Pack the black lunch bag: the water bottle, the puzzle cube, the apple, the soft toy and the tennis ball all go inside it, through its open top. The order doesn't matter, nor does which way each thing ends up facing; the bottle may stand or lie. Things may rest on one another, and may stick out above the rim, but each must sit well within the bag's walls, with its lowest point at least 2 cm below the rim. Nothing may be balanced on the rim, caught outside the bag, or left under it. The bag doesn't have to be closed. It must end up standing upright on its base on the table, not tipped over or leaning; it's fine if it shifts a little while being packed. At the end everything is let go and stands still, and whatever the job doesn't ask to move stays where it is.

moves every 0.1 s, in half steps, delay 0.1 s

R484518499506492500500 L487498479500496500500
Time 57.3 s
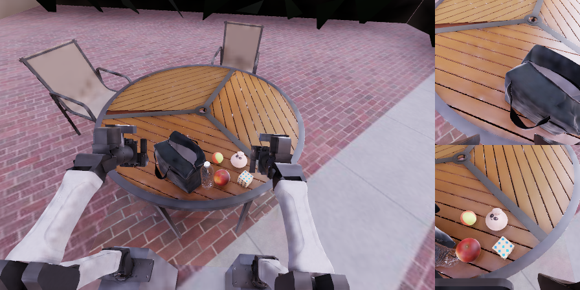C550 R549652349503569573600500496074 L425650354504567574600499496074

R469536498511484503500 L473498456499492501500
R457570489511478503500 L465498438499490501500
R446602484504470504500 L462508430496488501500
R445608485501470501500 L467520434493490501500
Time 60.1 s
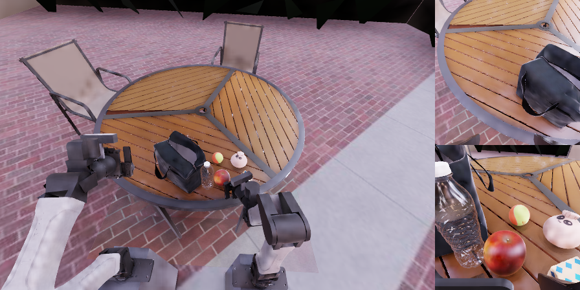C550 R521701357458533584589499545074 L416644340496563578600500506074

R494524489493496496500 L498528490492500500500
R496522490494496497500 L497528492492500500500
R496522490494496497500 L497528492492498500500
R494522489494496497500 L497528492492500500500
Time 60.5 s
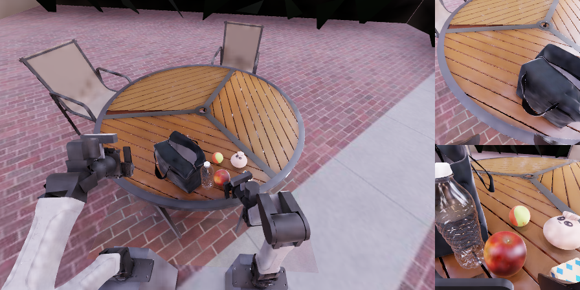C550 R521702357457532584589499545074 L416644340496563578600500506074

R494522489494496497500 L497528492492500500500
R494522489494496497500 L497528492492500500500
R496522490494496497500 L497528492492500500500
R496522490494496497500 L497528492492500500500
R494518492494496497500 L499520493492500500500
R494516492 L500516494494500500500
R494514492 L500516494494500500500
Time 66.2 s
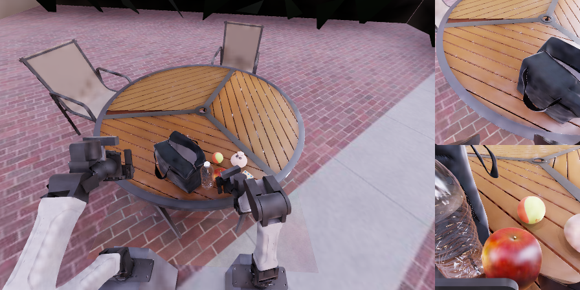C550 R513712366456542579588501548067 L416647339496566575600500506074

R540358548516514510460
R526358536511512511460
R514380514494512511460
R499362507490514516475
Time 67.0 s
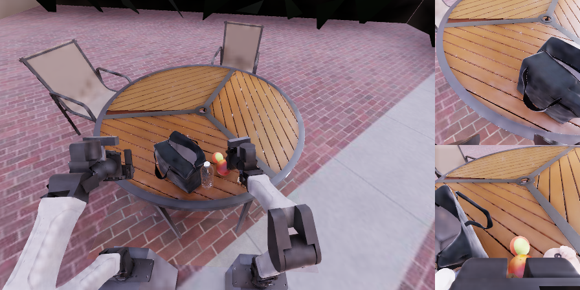C550 R514671374461546580592513537000 L416647339496566575600500506074

R428412528476536527500
R423436531478538526500
R428464525475538523500
R437482519475538520500
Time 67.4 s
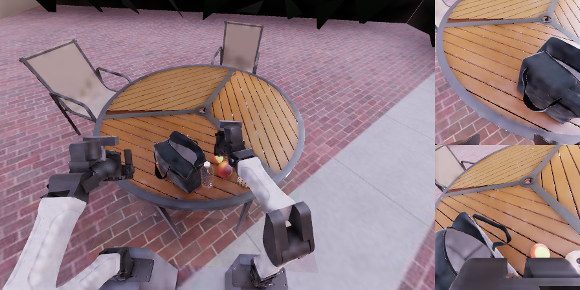C550 R500656376464552578593527524000 L416647339496566575600500506074

R438490518475538520500
R432492515476538519500
R431496513478536517500
R428502511479538516500
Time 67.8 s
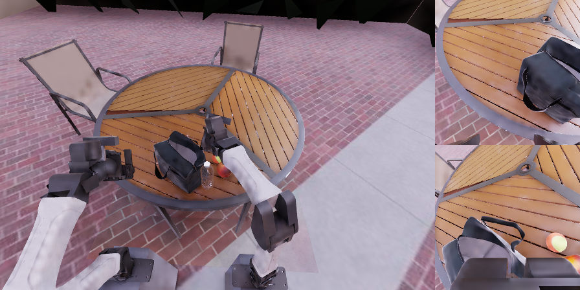C550 R487654377470561573593536507000 L416647339496566575600500506074

R428510508478538514500
R431512508479538513500
R431522508480538514500
R432530509482540513500
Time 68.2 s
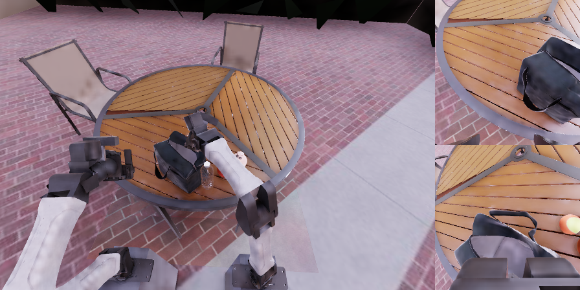C550 R473655376477570568591540490000 L416647339496566575600500506074

R431540508482540513500
R455530512487532510500
R463544515487530510500
R470554519487528510500
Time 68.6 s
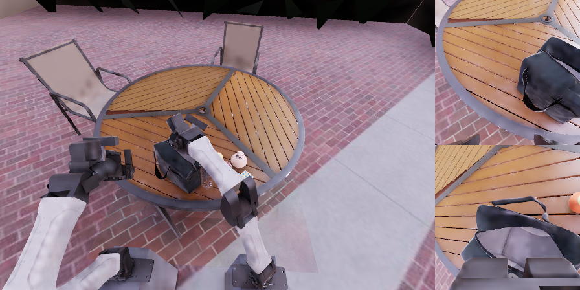C550 R461660375482576563587542473000 L416647339496566575600500506074

R463570520485528510500
R470564510485522507500
R486572520487522504500
R503572531489524503500
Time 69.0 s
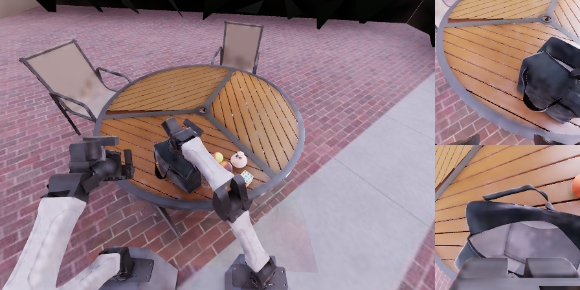C550 R456669377486580559582543462000 L416647339496566575600500506074

R512578542489526503500
R513564535492520503500
R520572528491520497500
R524578527493520493500
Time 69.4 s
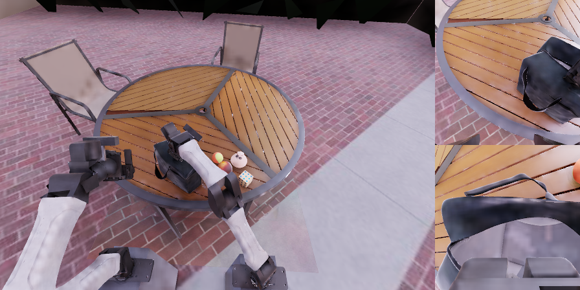C550 R454679379489582555578542454000 L416647339496566575600500506074

R526586528493520490500
R527602518491518486500
R526598514493518485500
R526584508496516484500
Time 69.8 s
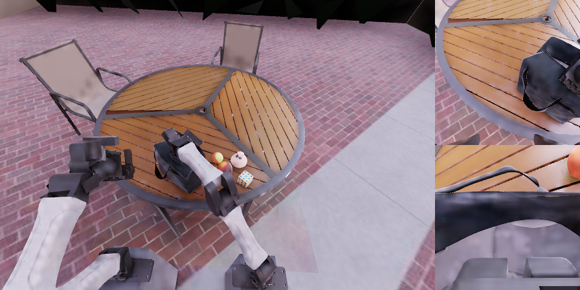C550 R455690381495585553577537448000 L416647339496566575600500506074

R524580504496514484500
R524566504496512487500
R524566501496510490500
R520564500496508490500
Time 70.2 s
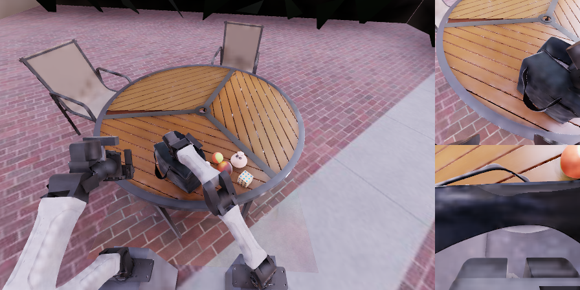C550 R456696382500585553576534445000 L416647339496566575600500506074

R521562496494508489500
R520556497496508490500
R517550497497506492500
R514536497496504493540
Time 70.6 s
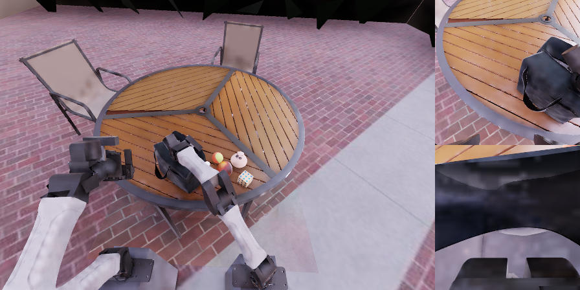C550 R457700383502585553576533444000 L416647339496566575600500506074

R510520498496502496540
R510516498497502497540
R507514501499502496540
R507516501497502497526
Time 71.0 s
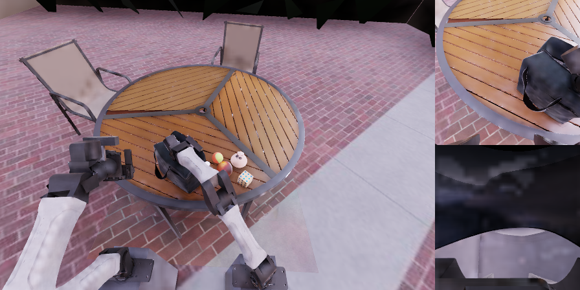C550 R457701382503585552576532444054 L416647339496566575600500506074

R507514501499502499514
R507516501
R508518500
R508518500
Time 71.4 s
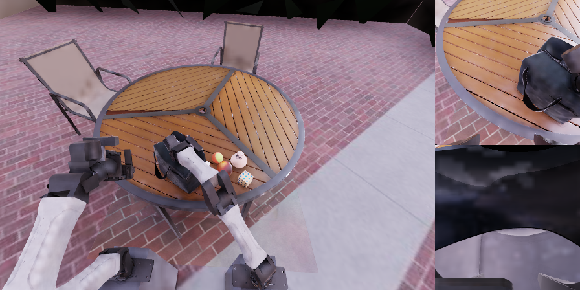C550 R457701382503585553576533444074 L416647339496566575600500506074

R510518498
R510518498
R510518498
R510520498
R510520498
R510518498
R510518498
R510518498
R510518498
R510518498
R510518498
R510518498
R507514499
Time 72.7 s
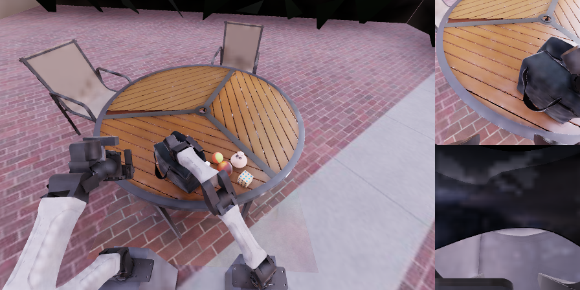C550 R457702382503585552576532444074 L416647339496566575600500506074

R506510500
R504506501
R504506501
R504506501
R504506501
R501466504504500501500
R499426507511500506500
R493388510517498508500
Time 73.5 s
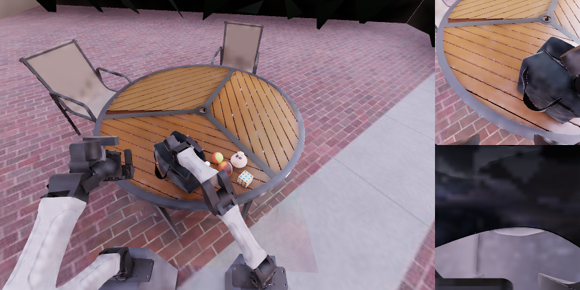C550 R457702382503585552576532443074 L416647339496566575600500506074

R487352513524496512500
R486352517524498512500
R490328524530496515500
R495356520526496511500
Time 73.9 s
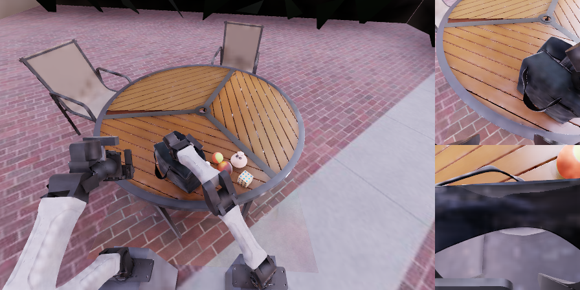C550 R457695383502584554576534445074 L416647339496566575600500506074

R503352517527496510500
R530350515524496507480
R554338514521494507480
R545358508518494504493
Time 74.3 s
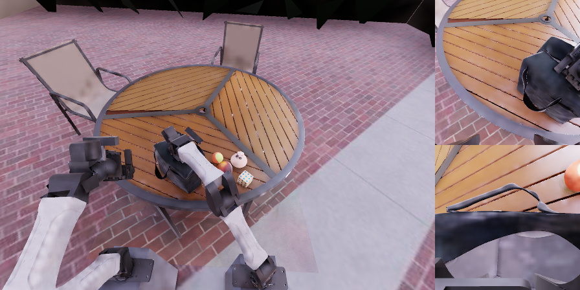C550 R457683384498580560576540449054 L416647339496566575600500506074

R571360511517492503508
R586366506513486498500
R596386505508480494500
R599402510508478494500
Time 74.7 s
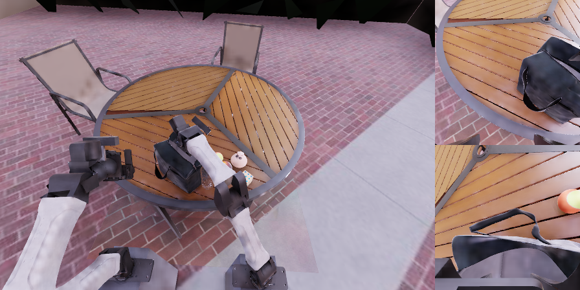C550 R467668387497577564578542453053 L416647339496566575600500506074

R593420510507476493500
R561444501504478493500
R557460502503476491500
R562470505500474492500
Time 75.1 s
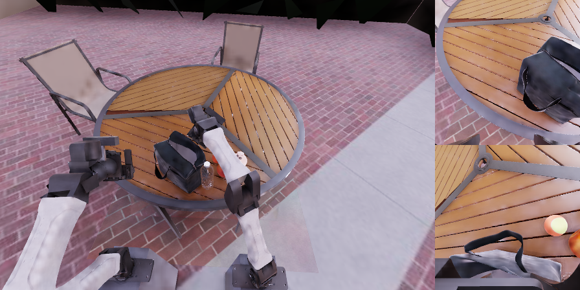C550 R482662391496576564582539459053 L416647339496566575600500506074

R574474508500472492500
R565470508501480493500
R564484506500480492500
R555496506498478490500
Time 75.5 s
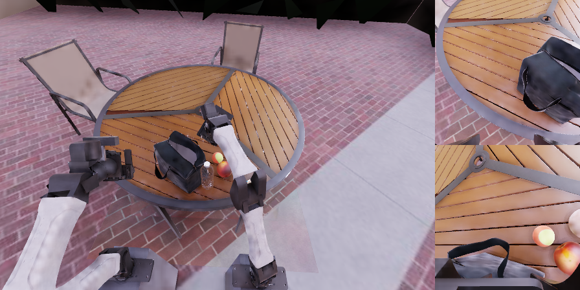C550 R493664394495579561587534464053 L416647339496566575600500506074

R559512508496476490500
R550512507496480490500
R561518509496480490500
R568520511496478490500
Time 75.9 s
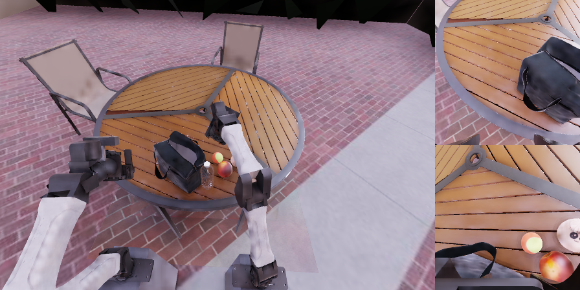C550 R502665396493580559591529471053 L416647339496566575600500506074

R576528511493474490500
R559522508494480492500
R558526506494480492500
R561532504493478490500
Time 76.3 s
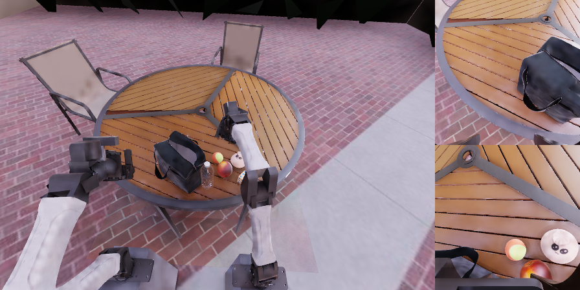C550 R514668398493582557594525477053 L416647339496566575600500506074

R569536504491474489500
R558532501493480490500
R559542499491482492500
R558548495490482493500
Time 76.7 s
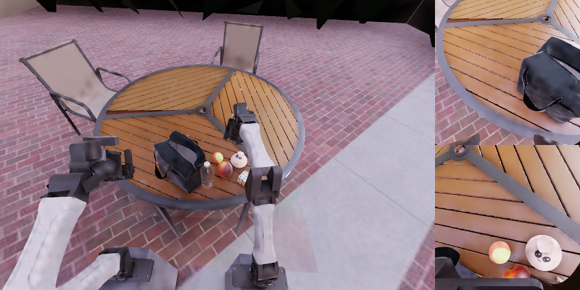C550 R524673399492584554597520483053 L416647339496566575600500506074

R559554497490480493500
R551548499491484494500
R547546501493486493500
R535542501496486496500
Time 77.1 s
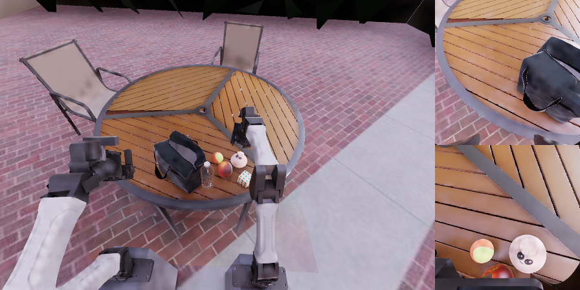C550 R533680399492587549598516488053 L416647339496566575600500506074

R530538501496488496500
R530536498496490496500
R528532500497492497500
R523526500499494499500
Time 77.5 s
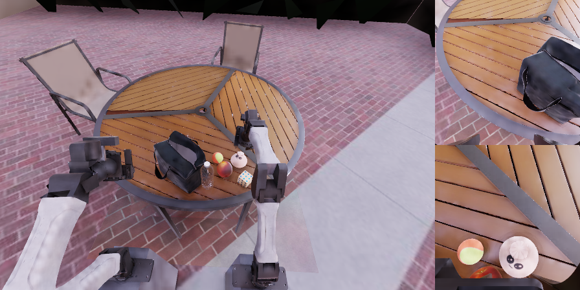C550 R537685399492587548599513492053 L416647339496566575600500506074

R520522500497494500500
R513514498
R510514504500494500500
R506514508503494500500
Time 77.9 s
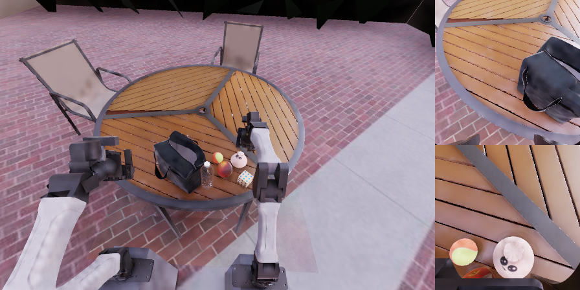C550 R539688399492588547599513493053 L416647339496566575600500506074

R506518511504494499500
R506520506
R506514503
R506510500
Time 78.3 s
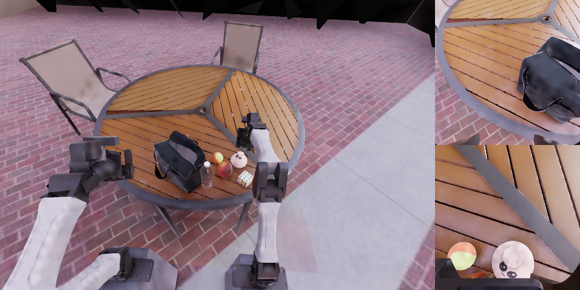C550 R539689401492587549599512495053 L416647339496566575600500506074

R506506500
R506506500
R506504500
R506504500
R506504500
R506504500
R506504500
R504504501
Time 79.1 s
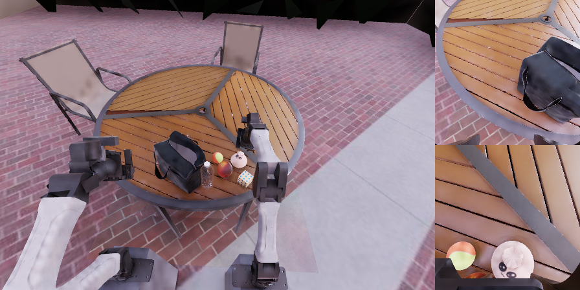C550 R540690401492587549599512496053 L416647339496566575600500506074

R504504501
R504504501
R504502501
R504502501
hold
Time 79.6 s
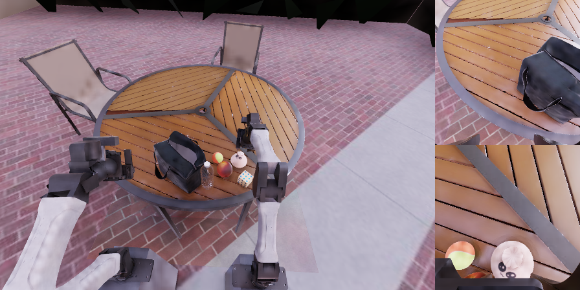C550 R540690401492587549599512496053 L416647339496566575600500506074

hold
hold
hold
R496496516504498501500
R493496527506498500500
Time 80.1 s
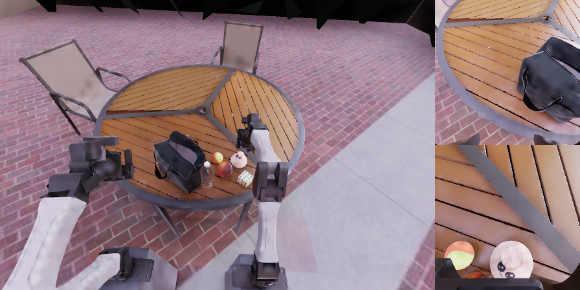C550 R540691401491587549599512496053 L416647339496566575600500506074

R486514534506498500500
R481530531
R478536520506496500500
R479534510506496500500
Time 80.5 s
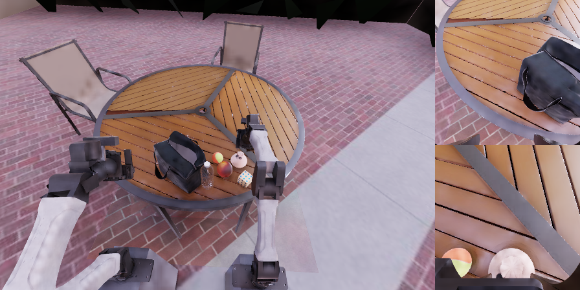C550 R540695405491586550599512497053 L416647339496566575600500506074

R479528496
R476526485500498500500
R477512489
R477500486
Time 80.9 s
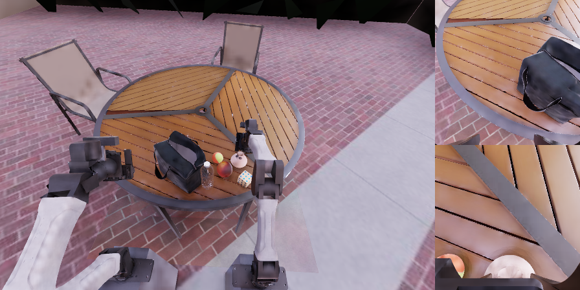C550 R540704406491586551599512497053 L416647339496566575600500506074

R479478493503498500493
R480470495503498500493
R482466496503498500487
R482466496504498499487
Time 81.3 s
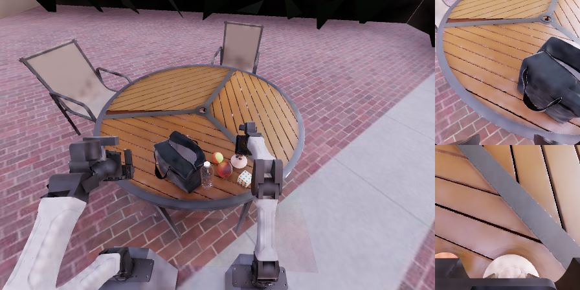C550 R539706405490586550599513498043 L416647339496566575600500506074

R483466497504498499487
R484468496504498499487
R484468496504500499487
R486470494504500499487
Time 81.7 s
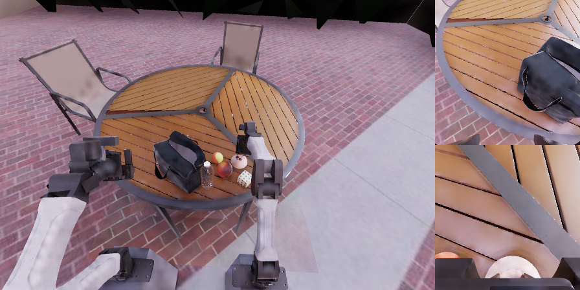C550 R539706405490586550599513498030 L416647339496566575600500506074

R487470496504500499487
R486470494501500499487
R487470493501500499493
R487470496504500499493
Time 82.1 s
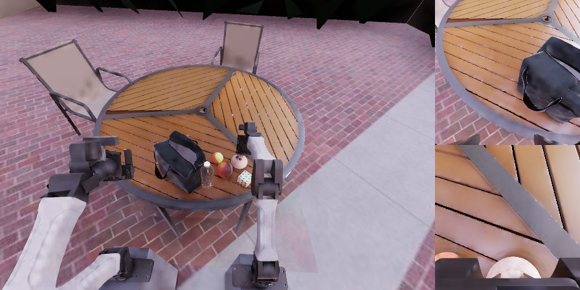C550 R539706405490586551599513498027 L416647339496566575600500506074

R490476496501500499493
R493482493
R494486494500502497490
R497492494
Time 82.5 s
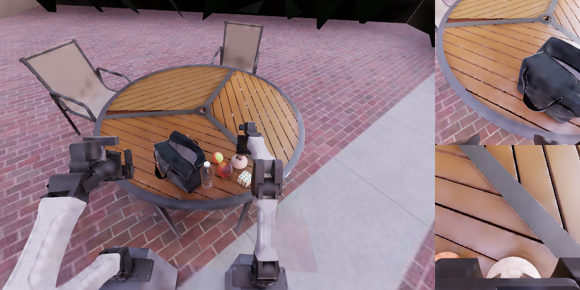C550 R539706405490586551599513498027 L416647339496566575600500506074

R501498493497502497490
R501502493
R500500494
R499500493
R497500494
R496500493
R496500493
R497500494
R499500493
R496500493
R496500493
R496500493
R499500493
R499500493
R499500493
R499500493
R499500493
R499500493
R499500493
R499500493
R499500493
R499500493
R500500494
R503500494
R501500496
R501500496
R501500496
R496452507507502499490
R492406520517500500490
R478368523523496500490
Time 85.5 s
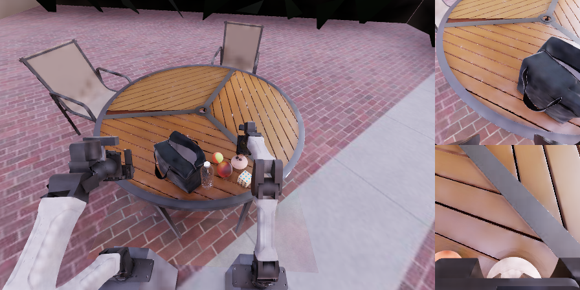C550 R539706404490587549599513498027 L416647339496566575600500506074

R465332530531492502490
R465340536534492502490
R471362536534494502490
R458354523531490502490
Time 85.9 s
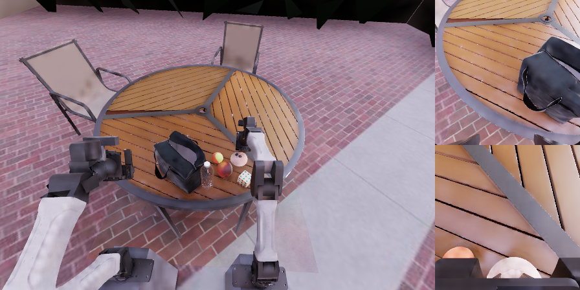C550 R536696405489585551599513500027 L416647339496566575600500506074

R439342513531484502490
R444354515531484502490
R424334512537480505490
R445360510533486504490
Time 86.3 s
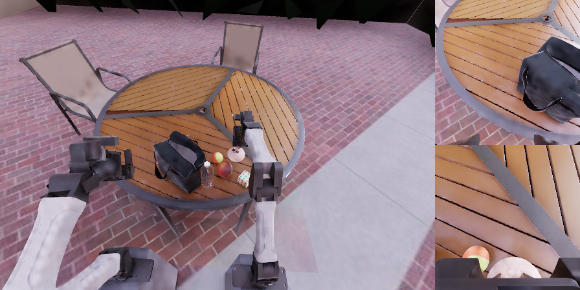C550 R530686405487583554599512505027 L416647339496566575600500506074

R431350505533482507490
R409344498537476508490
R422362499534478508490
R404350495535474510490
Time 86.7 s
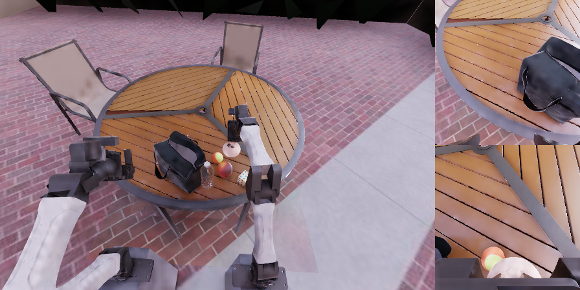C550 R521675404483579558598512513027 L416647339496566575600500506074

R432374501531480508490
R418366498535476510490
R398360493540472511490
R414370497537476511490
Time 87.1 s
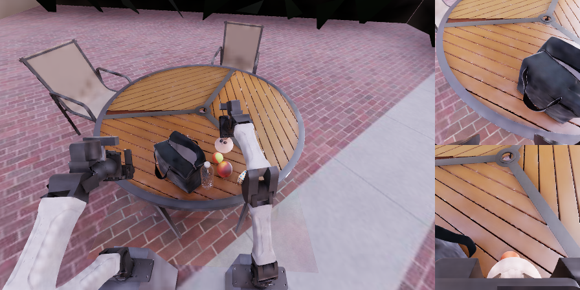C550 R511666403476575562597512523027 L416647339496566575600500506074

R397354488543470514490
R429368492538478512490
R416360485540474511490
R411372477537472511490
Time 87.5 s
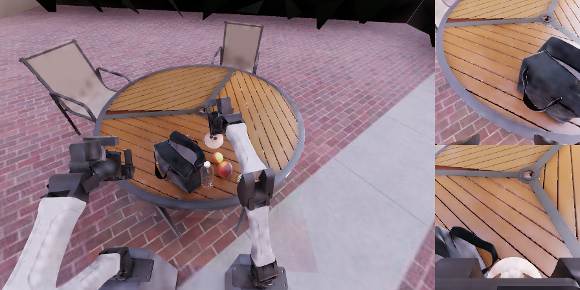C550 R498657403467567567593511535027 L416647339496566575600500506074

R399376477537470511490
R398378470537470511490
R423384475533476512490
R426404478528478511490
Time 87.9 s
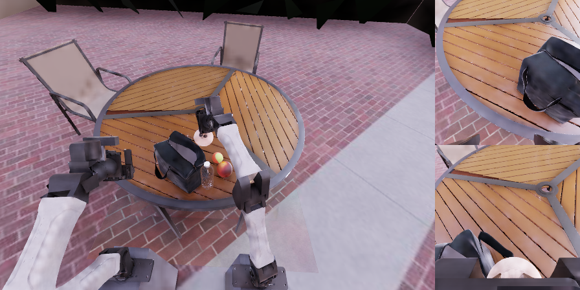C550 R484652401458560568588509547027 L416647339496566575600500506074

R423422478526478508490
R409434478526474508490
R423440481521478507490
R423456478516478507490
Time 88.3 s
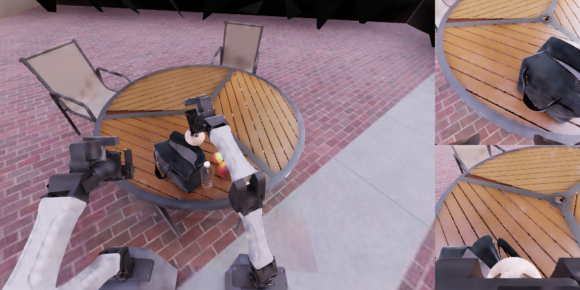C550 R473649398451556567583506555027 L416647339496566575600500506074

R422470480514480506490
R412490475513478504490
R426496481510480504490
R432518478506480500490
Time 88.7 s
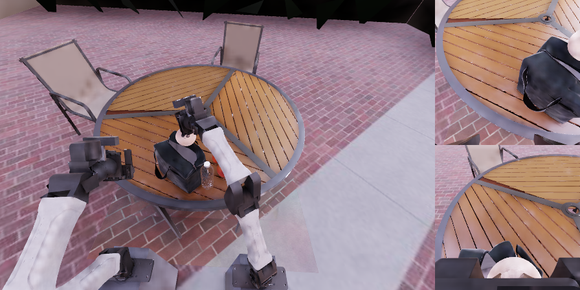C550 R463647394445552565578504562027 L416647339496566575600500506074

R438540481501480499490
R433562479499480496490
R439556479497482494490
R447564482497482494490
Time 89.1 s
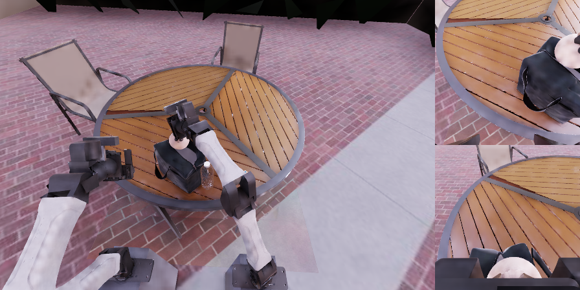C550 R455652392441553561574503568027 L416647339496566575600500506074

R460566489497484494490
R466574492496484493490
R470560493497486494490
R472568495497486494490
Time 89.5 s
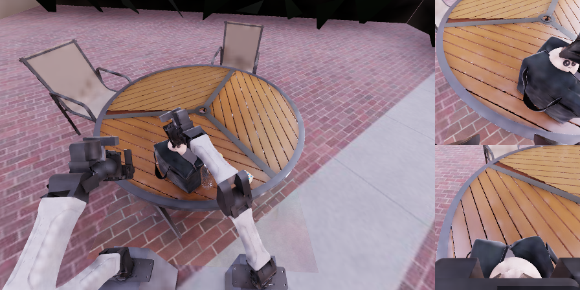C550 R451663390442558556570502571027 L416647339496566575600500506074

R472572497499486496490
R473580499496486496490
R476568496496488496490
R475572497497488497490
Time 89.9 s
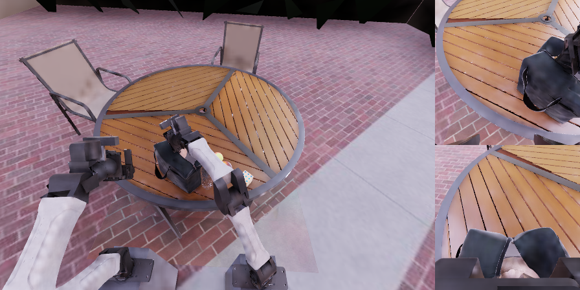C550 R450675390443563553568501573027 L416647339496566575600500506074

R470570502500488500490
R467574502500488500490
R467584499499488499490
R466580498499488499490
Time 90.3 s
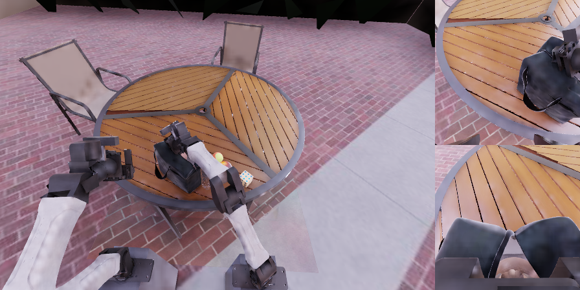C550 R449686392443564551567500575027 L416647339496566575600500506074

R467568496500488500490
R470550496501488501490
R473534496503490503490
R475528497503490506490
